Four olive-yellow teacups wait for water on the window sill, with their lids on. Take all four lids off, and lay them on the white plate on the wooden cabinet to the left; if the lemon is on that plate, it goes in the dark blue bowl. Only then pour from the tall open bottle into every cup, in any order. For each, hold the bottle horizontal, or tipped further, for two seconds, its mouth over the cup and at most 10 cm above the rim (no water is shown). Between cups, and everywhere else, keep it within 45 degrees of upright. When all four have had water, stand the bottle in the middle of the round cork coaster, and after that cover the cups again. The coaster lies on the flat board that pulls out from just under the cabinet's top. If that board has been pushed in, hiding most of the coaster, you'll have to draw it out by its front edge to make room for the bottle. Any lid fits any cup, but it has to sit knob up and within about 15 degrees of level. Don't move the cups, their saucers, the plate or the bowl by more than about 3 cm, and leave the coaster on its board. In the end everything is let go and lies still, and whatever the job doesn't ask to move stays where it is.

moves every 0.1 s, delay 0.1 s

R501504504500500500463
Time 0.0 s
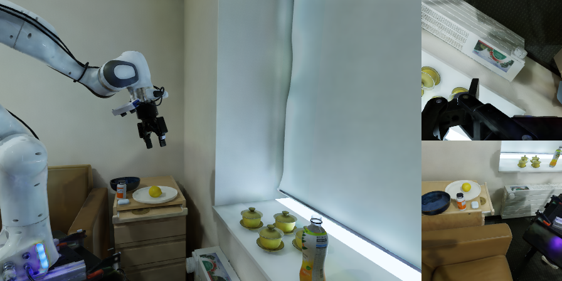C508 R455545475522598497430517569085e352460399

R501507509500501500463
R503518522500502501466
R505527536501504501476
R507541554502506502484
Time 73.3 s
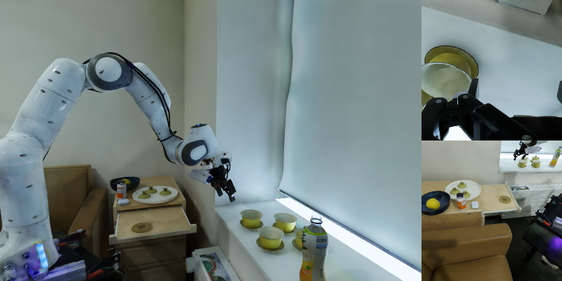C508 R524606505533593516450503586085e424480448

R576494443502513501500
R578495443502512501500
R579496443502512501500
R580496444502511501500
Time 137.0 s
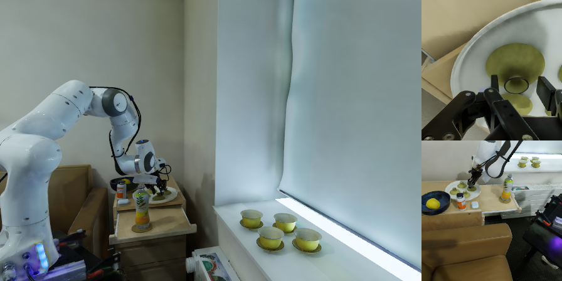C508 R427630596512592537405500531041e399499488

R500500500500500500464
R500500501500500500472
R500500501500500500472
R500494501500500500472
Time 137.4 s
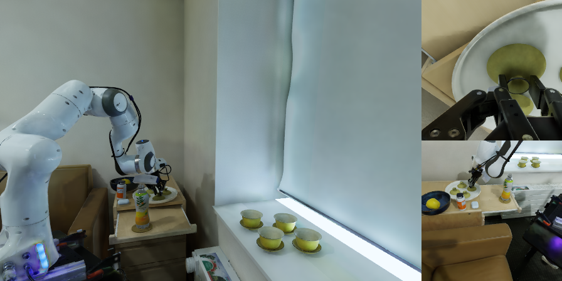C508 R427630596512592537405500531028e399499488

R500487500
R506471496500501500490
R511458491500503501490
R529449476500505501490
R544445462500507501490
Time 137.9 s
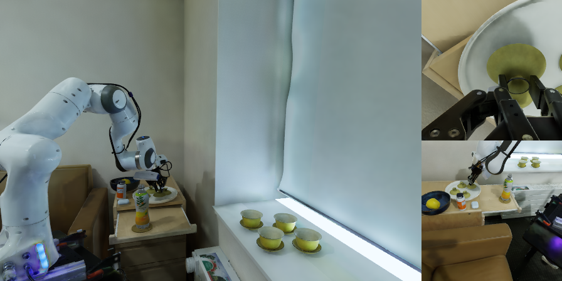C508 R430623596513592537406500533028e400495485

R558450447499509500490
R566456438499510500490
R567466432499511500490
R566473431499512501490
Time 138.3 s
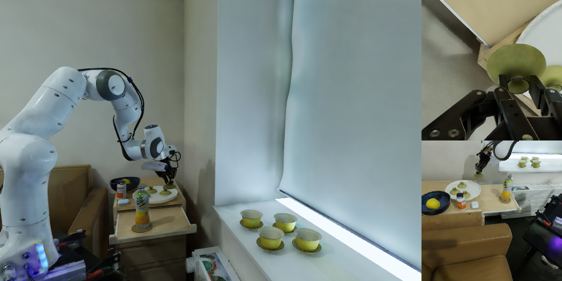C508 R448608583517592535410500543028e404484474

R566480431500513501490
R565484432500513501490
R566487433500513500490
R567489434500514500490
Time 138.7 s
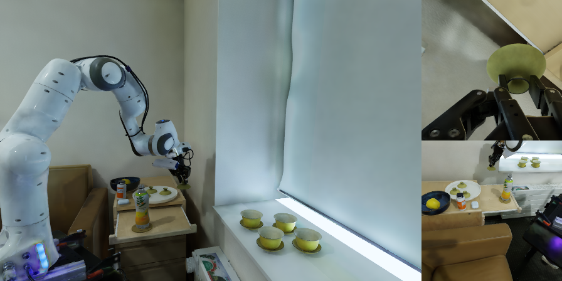C508 R471603561522592531417500556028e409477463

R567490436501514500490
R569491436501515500490
R570493436501515500490
R572493436500516499490
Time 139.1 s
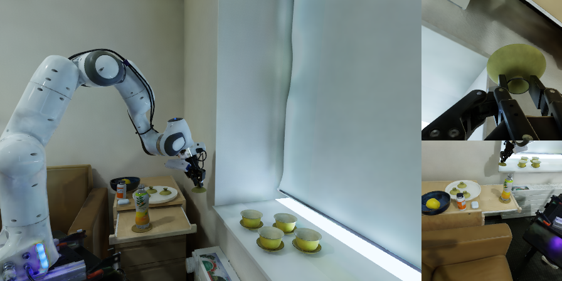C508 R492600540526593528428500569028e413475454

R573494436500516499490
R574494437500516499490
R577493439500516499490
R579494440501515499490
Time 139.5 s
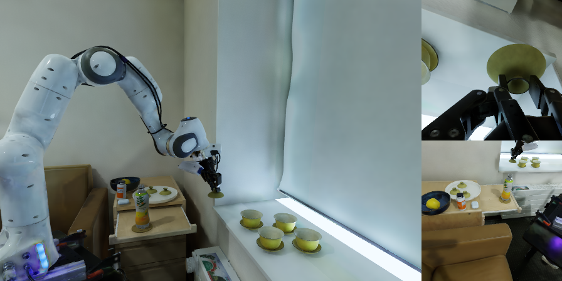C508 R512599518531593522441500581028e417475448

R582497441501515499490
R584500442501515499490
R586503442500514500490
R587504443500514499490
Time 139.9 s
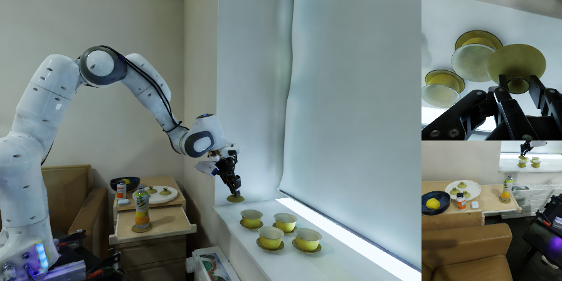C508 R532596496534593517456500590028e423477442

R588505443500513499490
R589505443500513499490
R590506443501512499490
R592507442501511499490
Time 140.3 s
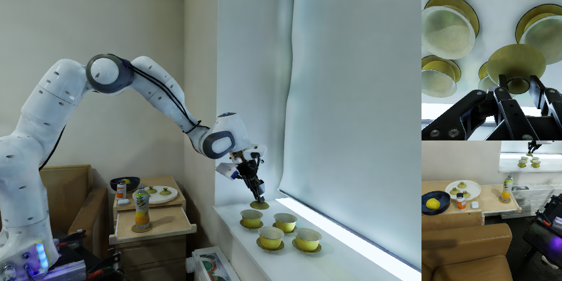C508 R553595476536593511471500596028e431484438

R589510444500510498490
R587513447500509498490
R573521460500506498490
R561528473500504498490
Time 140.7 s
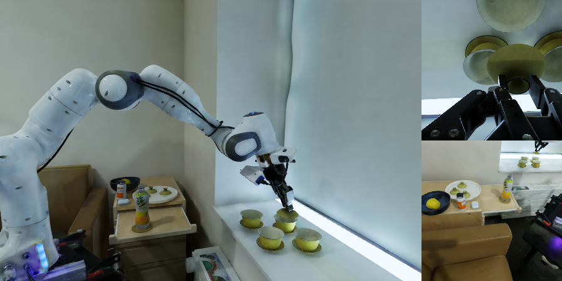C508 R574595456536593506483500599028e440495434

R544531488
R531532498
R522523504500498497490
R517514505500498497490
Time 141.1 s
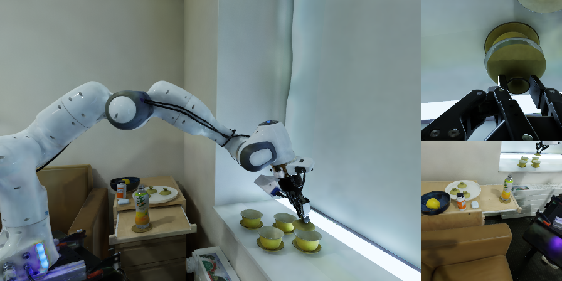C508 R583603450536593505487500599028e447508432

R515506505500498497490
R513502504500498497490
R512502504
R510504504
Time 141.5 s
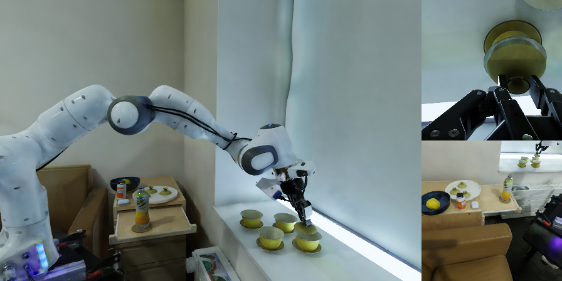C508 R584604451537593505487499599028e448511432

R509504503
R508503503
R506500502
R504498502
